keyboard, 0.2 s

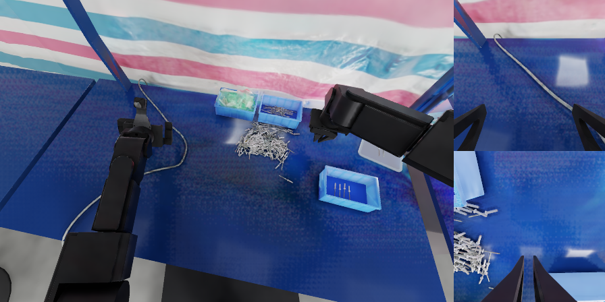R 287 523 350, 0 100 -2, 96 -1 -28, 10. L -233 507 393, -6 52 85, 99 13 -1, 99. Base. Camera 584, 1 86 50, 100 -1 0

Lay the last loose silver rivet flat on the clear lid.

R> a27 r2 w2 x1
